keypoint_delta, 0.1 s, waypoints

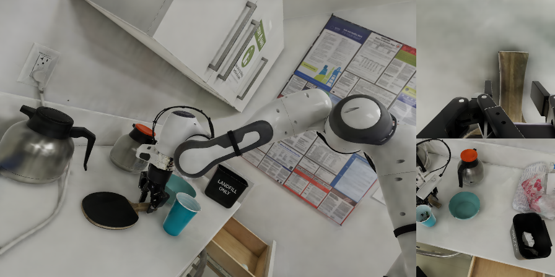R 8 405 718, 14 98 16, 77 0 -64, 49. Camera 425, 9 14 99, 85 -53 0

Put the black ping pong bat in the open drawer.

R501500499538501468462501531
